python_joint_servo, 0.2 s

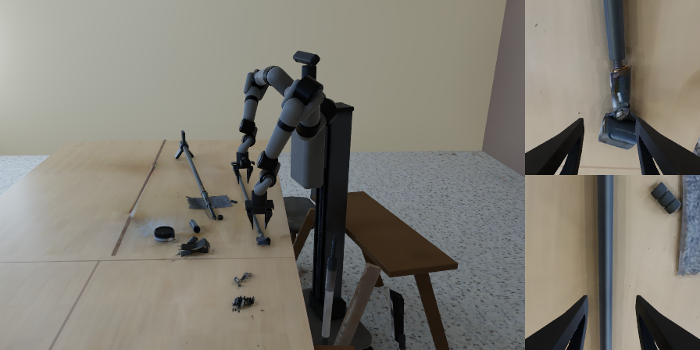R joints -44 81 -88 -138 10 42 -20, 217 -174 62, 5 21 -98, 99 -16 2, 39. L joints 29 148 18 -145 35 15 -22, 300 278 59, 1 1 -100, -97 26 -1, 43. Camera 822 1764 833, -32 -88 -34, -94 34 0
right.servo_j([-0.764, 1.421, -1.537, -2.409, 0.169, 0.728, -0.347])
right.gripper.move(0.039)
left.servo_j([0.512, 2.585, 0.310, -2.531, 0.602, 0.256, -0.391])
left.gripper.move(0.043)

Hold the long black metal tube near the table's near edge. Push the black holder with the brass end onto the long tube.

right.servo_j([-0.838, 1.424, -1.574, -2.425, 0.207, 0.754, -0.368])
right.gripper.move(0.040)
left.servo_j([0.466, 2.585, 0.300, -2.533, 0.621, 0.229, -0.429])
left.gripper.move(0.044)
